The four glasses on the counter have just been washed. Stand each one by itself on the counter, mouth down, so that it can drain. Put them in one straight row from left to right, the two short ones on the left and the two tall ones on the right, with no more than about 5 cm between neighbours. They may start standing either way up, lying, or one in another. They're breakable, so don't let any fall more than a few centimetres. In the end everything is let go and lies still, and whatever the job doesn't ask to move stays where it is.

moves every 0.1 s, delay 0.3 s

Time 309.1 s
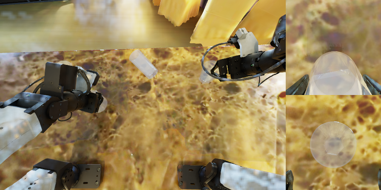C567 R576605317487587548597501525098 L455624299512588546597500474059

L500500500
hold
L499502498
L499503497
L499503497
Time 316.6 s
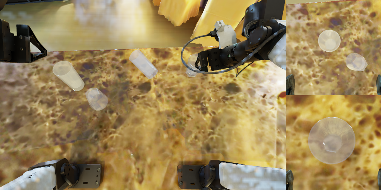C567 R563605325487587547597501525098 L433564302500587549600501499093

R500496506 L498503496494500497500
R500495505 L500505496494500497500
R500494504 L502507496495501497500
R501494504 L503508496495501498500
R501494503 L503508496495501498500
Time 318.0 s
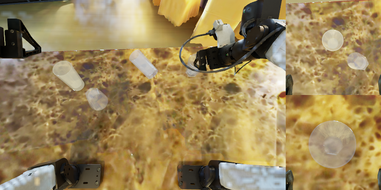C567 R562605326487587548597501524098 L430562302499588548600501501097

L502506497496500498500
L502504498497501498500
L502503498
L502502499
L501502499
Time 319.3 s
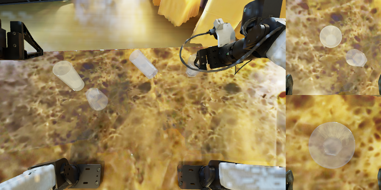C567 R562605326487587548597501524098 L431563301501590544600499500097

hold
R500502501
R499505503
R498513508
R497522514
R496529517
R497530517
R497528514
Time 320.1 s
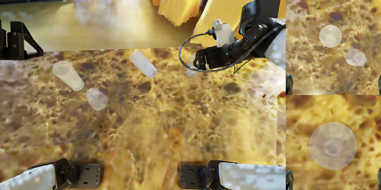C567 R562606327487587547597501525098 L431564301501590544600499500097

R499522511
R499519509
R499517507
R499517506
R499517504
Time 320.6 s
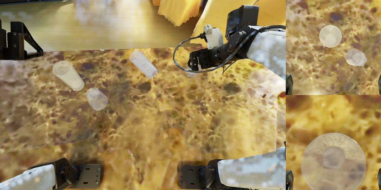C567 R560615333487587547597501525098 L431564302501590544600499500097

R499517503
R499515502
R499515501
R499515501
R500514499
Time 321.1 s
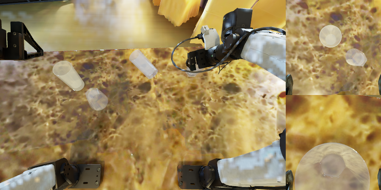C567 R560618336487587548597500525098 L431564302501590544600499500097

R500512498
R500511497
R500510497
R500510496
R500510496
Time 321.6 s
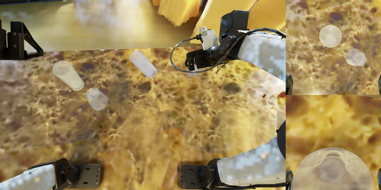C567 R559620337487586549597500525098 L431564302501590544600499500097

R500510496
R500510496
R500510496
R500510496
R500509497
R500506499
R500502500
hold
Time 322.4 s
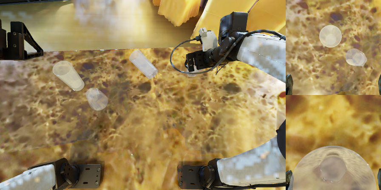C567 R559621336487587548597500525098 L431564302501590544600499500097

hold
hold
R500500499500500500494
R500500499500500500494
R500500500500500500488
R500499500500500500488
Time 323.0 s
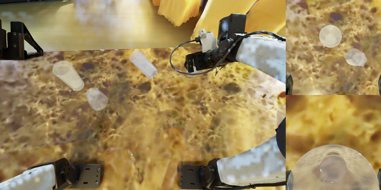C567 R559622336487587548597501524097 L431564302501590544600499500097

R500499500500500500488
R500499500500500500488
R500499500500500500488
R500499500500500500488
R501499500500500500494
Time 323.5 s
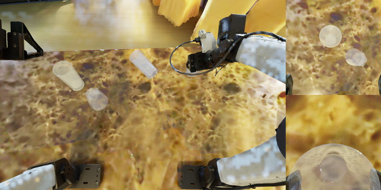C567 R559622336487587548597501524079 L431564302501590544600499500097

R500499500500500500494
R500495500500500500494 L501500500501499500500
R500492501500500500504 L502501500502498499500
R500479500501500501500 L505502500506496496500
R499467500 L508503500509494493500
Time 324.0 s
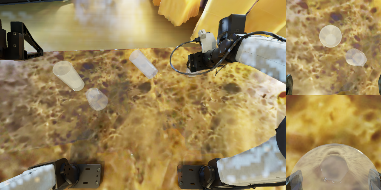C567 R559622336487587548597501525076 L431564302501590544600499500097

R494456499504503505500 L512503500513491488500
R490446501509506508500 L514500503518489485500
R483445500514509513500 L516501506520488482500
R476448500517510518500 L517500508521488480500
R472458498517511522500 L518498511522489479500
R470465498517511525500 L518497512522490478500
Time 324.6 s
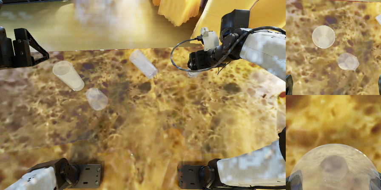C567 R559617333487588546598504520076 L434567299506585552599488507097

R469464501518510526500 L518496512522492477500
R469459504520510528500 L519495512522494476500
R468454506521508529500 L519494512521495475500
R468451507521507530500 L521494511521497474500
R467450506520505530500 L521493510520499474500
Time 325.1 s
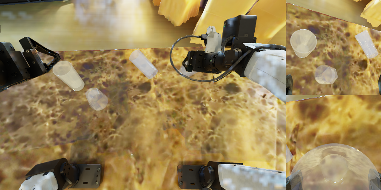C567 R550612328477580556597523507076 L440570299516571569593465514097

R466450505519504531500 L522492509519501473500
R466449504518502531500 L522491509517503473500
R466448502517501532500 L523491508516505473500
R466446501516499532500 L524491506514508473500
R465444500515497533500 L524491504513509473500
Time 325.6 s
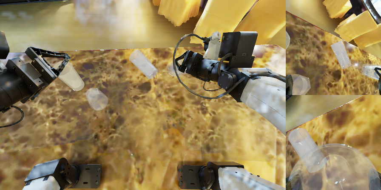C567 R538607324461563568584554498076 L448573300533547582575434508097

R465443499514495533500 L525490502510512473500
R465443497513494533500 L526491501508513474500
R465443495511492532500 L527491499505515475500
R465442493511491531500 L527493498503517476500
R465441491510489531500 L527494497500519478500
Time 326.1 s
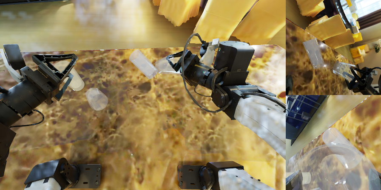C567 R528602321447546571563578496076 L455576301549528583552415498097

R465442490509488530500 L527495495498520479500
R466444488507486529500 L527495494497520481500
R467446488506485527500 L526496492496520482500
R477455491506488520500 L520495492498515488500
R481460491506489517500 L520495494499513490500
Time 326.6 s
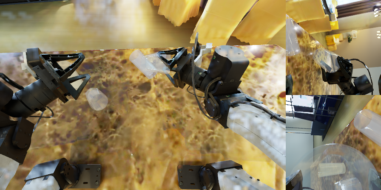C567 R514593317429525566529596495076 L464578302570512570521402496097

R484462491507490515500 L521493495500512492500
R485465492507491513500 L520498497499511494500
R488469493508492510500 L517499498499507495500
R493471494510494507500 L514496498501505497500
R495472495510496505500 L513496499502503498500
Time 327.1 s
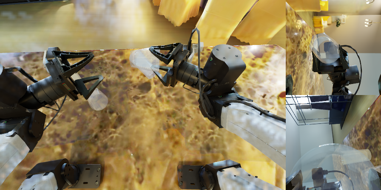C567 R507586314419512557509599491076 L471579302582506557506400502097

R496474496511496504500 L511497501502502498500
R496475496511497504500 L509497502
R497475497511497503500 L508496504503499499500
R497476497511497503500 L508496505503499499500
R498477497511497502500 L506495504503498500500
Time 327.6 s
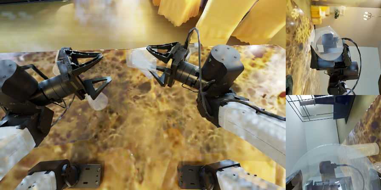C567 R504584313416508553502599489076 L477580302587504549502400506097

R498477498511498502500 L502495503503498500500
R498477498511498502500 L500493502504498500500
R498477498511498502500 L500493502504498500500
R498477498511498502500 L501493501504498500500
R498477498511498502500 L501493501504498500500
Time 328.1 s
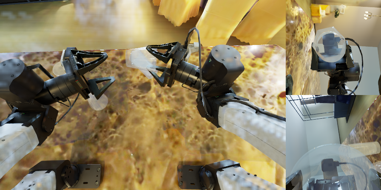C567 R504583312415507552501599489076 L479581303588505548501400507097

R498477498511498502500 L501493501504499500500
R498477498511498502500 L501493501504499500500
R498478499510498502500 L501493501504499500500
R499481499509499502500 L501493501504499500500
R499484499507499501500 L501493501504499500500
R500487500506500501500 L501493501504499500500
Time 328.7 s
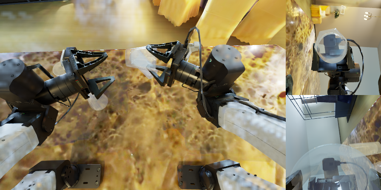C567 R504582312415505552501600491076 L479581303587505549501400507097

R500488500505500501500 L501493501504499500500
R500488500505500501500 L500493500504499500500
R500489500504500501500 L500495500
R500490500504500501500 L500495500
R500490500504500501500 L500496500
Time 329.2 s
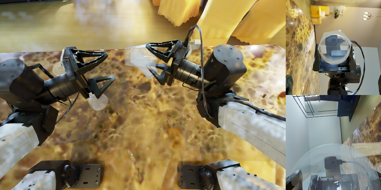C567 R503581312414503551500600494076 L480580303587504549501400506097

R500490500504500501500 L500497499
R500491500504500501500 L500497499
R500491500503500500500 L500497499
R500492501503500500500 L500497499
R500492501 L500497499
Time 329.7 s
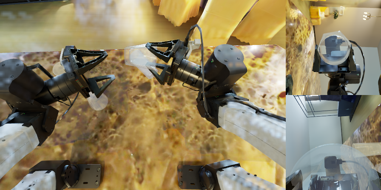C567 R503580312414502551500600495076 L479580303587504550501400505097

R500492501 L500497499
R500492501
R501492501
R501492501
R500492501
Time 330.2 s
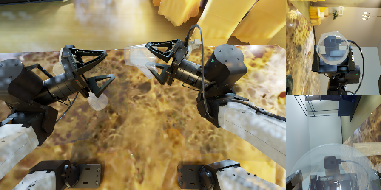C567 R503580312414502551500600496076 L479579303587503550501400504097

R501492501 L503500502
R501492501 L505500504
R501492501 L513499509499501499500
R501492501 L519499516
R501492501 L525500521499500498500
R501493501 L524500521
R501494502 L519499520500497499500
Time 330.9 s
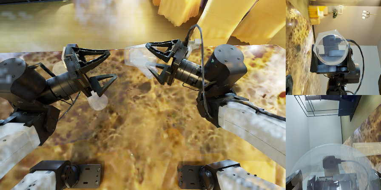C567 R503580312414502551500600496076 L483579304588503548501400503097

R500497502 L512498516501496499500
R500498502 L509498514501497499500
R501499501 L509501513
L509502512
L508502510
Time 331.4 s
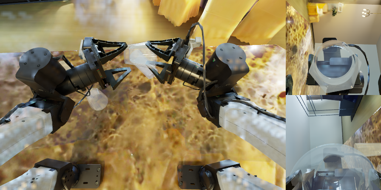C567 R503578312414501551499600497076 L492578309588502547500400504097

L507502509
L506503508
L506503508
L506503508
L504503506
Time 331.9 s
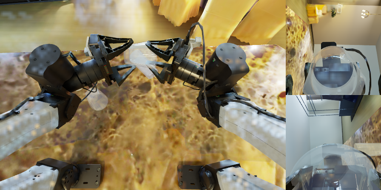C567 R503578312414501551499600498076 L495578312588501548499400503097

L502503505
L500503504
L500503504
L500503503
L500504503
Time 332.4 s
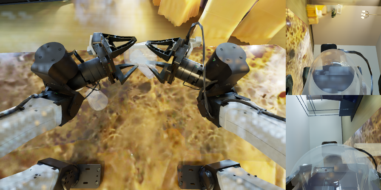C567 R503578312414501551500600498076 L497578314588501548499400503097

L500504503
L500504503
L500504503
L500504503
L500504503
L500503503
L500502502
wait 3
L500500500500499500494
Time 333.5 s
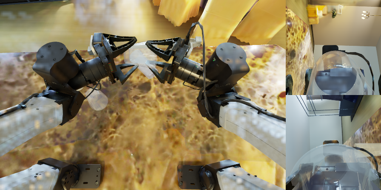C567 R503578312414501551500600498076 L497579314588502548500400504098

L500500500500499500494
L500500500500499500488
L500500499500500500488
L500500499500500500488
L500500499500500500488
L500500499500500500488
L500500499500500500488
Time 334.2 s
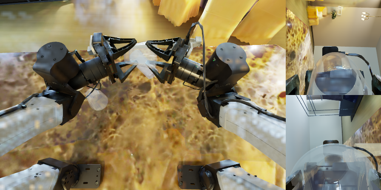C567 R503578312414501551500600498076 L497579315587502549500400504081

L500500499500500500488
L501500499500500500488
L501501499500501500488
L501501499500501500488
L501501499500501500494
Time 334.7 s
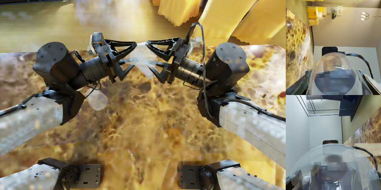C567 R503578312414501551500600498076 L497579315587501549499400504060

L501501498500501500494
L501501498500501500494
L501501499500501500504
R500499500500500500522
R500499500500500500522
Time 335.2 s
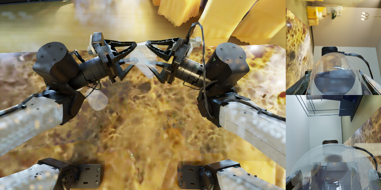C567 R503578312414501551500600498076 L497579315587501550499400504059

R500501500500500500514
R500507500 L500498498
R500507500 L500498498
R500507500 L500498498
R503507500 L497499498
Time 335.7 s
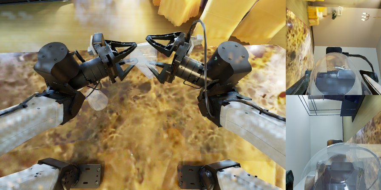C567 R503576312414499551499600500097 L497579315587502550500400505059

R506507499 L493499498501500501500
R514508497499501499500 L488501497501498502500
R523509496500501498500 L482503495500496504500
R527514496503503494500 L478510493500491509500
R526520495506504491500 L477518490500487513500
R517529495508504486500 L482527488499484519500
R509539496507504483500 L485528488500484522500
R506544498507505480500 L487528489501485526500
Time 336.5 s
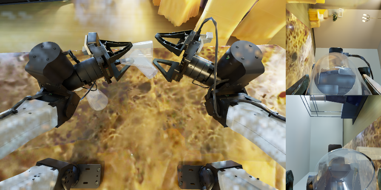C567 R510574312415498553501600506097 L493579314585504553503400504059

R506547499507506479500 L488530489501487528500
R506547501507507477500 L486532490501488530500
R507548501507507477500 L485530491501489531500
R507548501506506476495 L484525491501492531500
R506549500506505475495 L484519493502494531500
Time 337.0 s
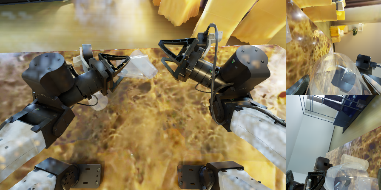C567 R514578313418501558520594527097 L489587309571525565527404507059

R505549499505504474500 L485511495503497531500
R505549498505503474500 L487505496503499530500
R505550497504503473500 L488503495503500530500
R505550496503502473500 L488505495502501530500
R505551495502501473500 L487508494501503530500
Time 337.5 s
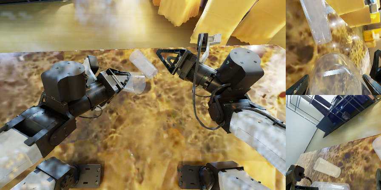C567 R516584316424509565546578543093 L486599304553552567560421513059

R506551495502500472500 L486510495499503530500
R506551495502499472500 L486510495499504530500
R505551495501499472500 L487508495499505530500
R505551495500498472495 L487507495498506530500
R505551494499497471495 L486506496498506530500
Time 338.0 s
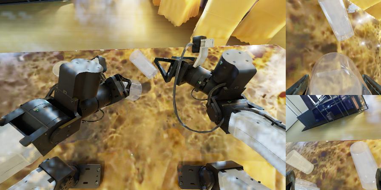C567 R518590317430518569565555552093 L484602301538567564582443511059

R506550495499496471500 L486509496498506528500
R505548495499496471500 L486512496499506526500
R502547498498495474500 L486515497499505521500
R500546499497496478500 L488514499500503516500
R500542499495497483500 L490509501501502511500
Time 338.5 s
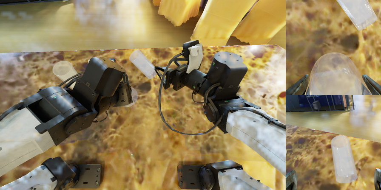C567 R521598319437529572578525558089 L483607298519579558596473505059

R499538498494498488500 L491506501502501508500
R498532498494498492500 L492505500502500506500
R497529498494499494500 L492505500502500505500
R496528498494499495500 L492506500502500504500
R496525498494499496500 L492507500501500504500
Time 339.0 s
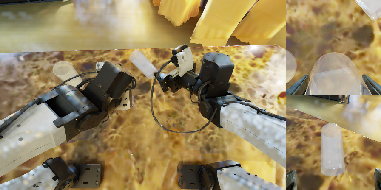C567 R521607321442540571578502562089 L482612297509583555599489500059

R496525498493499497500 L493505500501499504500
R496525498493500498500 L493503501502499504500
R497524496493500498500 L493503501502499504500
R498523494493500498500 L493502501502499503500
R499521493492500498500 L493503500501499503500
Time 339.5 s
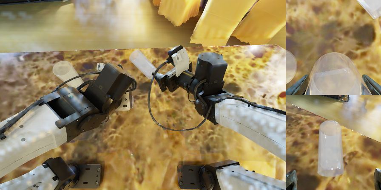C567 R520610323443541571578499563089 L482613297509583555599490499059

R499522492492500499500 L493503500501499504500
R499522492492500499500 L493503499501499504500
R499523491492500498500 L493503500501499504500
R499524491491500498500 L492503500501499504500
R499524491491500498500 L492503500501499504500
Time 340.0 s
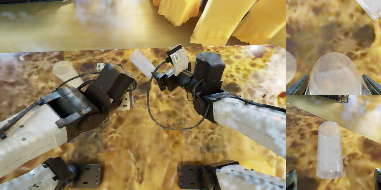C567 R519610324443540572578498563089 L482613297509583555599490499059

R500524491491499499500 L492503500501499503500
R500524491491499499500 L493503500501499503500
R499524491491499499500 L493503500501499504500
R500524490491499499500 L493503499501500504500
R500524491491499499500 L493503499501499503500
R500524491491499499500 L492502500501499503500
R500524490491499499500 L492503500501499503500
R499523490491499499500 L493503499501499503500
R500523490491499499500 L494503499501500504500
R500523490491499499500 L493503499501500504500
R500523490491499499500 L492503500501499503500
R500523490491499499500 L492503500501499503500
R500523490491499499500 L493502499501499503500
R500522491491499499500 L494502499501500503500
R500520491492499499500 L493503499501500504500
R500515492494500499500 L493503499501499503500
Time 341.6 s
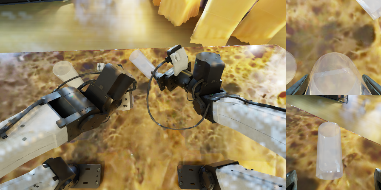C567 R519610324444541572578498563089 L482613297509583555599490499059

R500510493496500499500 L493503499501499504500
R500509494496500499500 L493502499501499503500
R500509494496500499500 L492503500501499503500
R500509494497500500500 L492503500501499503500
R500508495497500500500 L493503499501499503500
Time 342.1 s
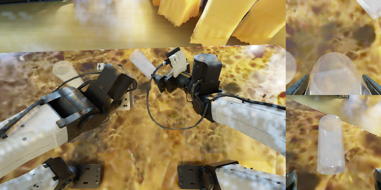C567 R519613323444544570578500563089 L482613297509583555599490499059

R499508495 L493503499501500503500
R500508495 L493505499500500504500
R499508495 L492508499499499505500
R499508495 L493510498499500505500
R499508495 L493511498498500506500
R499508495 L492511498498500506500
R500508495 L493511498499500506500
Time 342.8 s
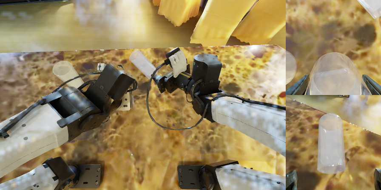C567 R519614323444545570578500563089 L482613297509583555600490499059

R500507495 L492511498499499506500
R500506496 L492511498498499506500
R499504497 L491511499498499506500
R499504497 L491511498498499506500
R499504497 L491510498499499506500
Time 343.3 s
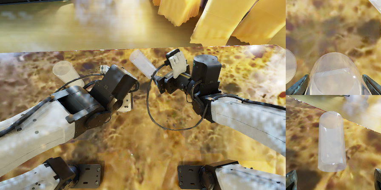C567 R519615322444545569578500563089 L482617297506585552600493499059

R500504497 L492509498499500505500
R500504497 L491510498498499506500
R500504497 L490511497498499506500
R500503497 L490512497498500506500
R500503498 L490511497498500506500
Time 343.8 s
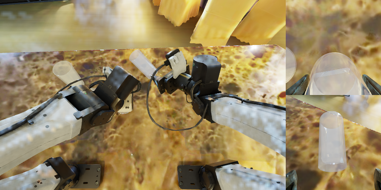C567 R519615322444545569578500563089 L481620297504587549600496499059

R500503498 L490512496498500506500
R500503498 L490512495497500507500
R500502498 L490512495497500507500
R500502498 L489512495497500507500
R500502498 L488515493496500507500
